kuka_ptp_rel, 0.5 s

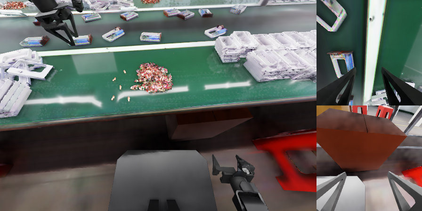R joints 55 7 -8 -116 -3 -1 3, 243 -284 -255, 86 -9 -51, -2 -99 15, 99. L joints 107 -39 -124 43 87 -79 -55, 654 368 51, 2 -9 -100, -98 -19 0, 60. Torso joints 200. Base. Camera 219 25 265, 50 0 -87, 0 -100 0

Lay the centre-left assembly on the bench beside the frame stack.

L: GRIP(61.5)
SET_base({forward 21.6, left 12.8, turn_left 0.04})
